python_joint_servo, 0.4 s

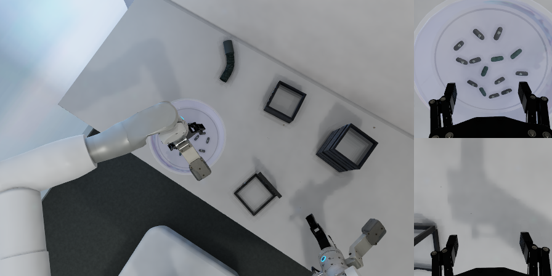R joints 46 51 -47 -105 141 29 -76, 468 -222 97, 36 13 -93, -30 -92 -25, 72. L joints -83 45 86 -81 3 8 -80, 489 212 86, 6 -13 -99, -89 44 -11, 72. Camera 397 95 1158, 11 7 -99, 53 -85 0
right.servo_j([0.809, 0.890, -0.818, -1.832, 2.468, 0.511, -1.325])
right.gripper.move(0.072)
left.servo_j([-1.445, 0.781, 1.509, -1.406, 0.051, 0.148, -1.388])
left.gripper.move(0.072)

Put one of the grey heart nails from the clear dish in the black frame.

right.servo_j([0.834, 0.904, -0.850, -1.831, 2.470, 0.504, -1.314])
left.servo_j([-1.564, 0.718, 1.697, -1.367, 0.009, 0.117, -1.390])
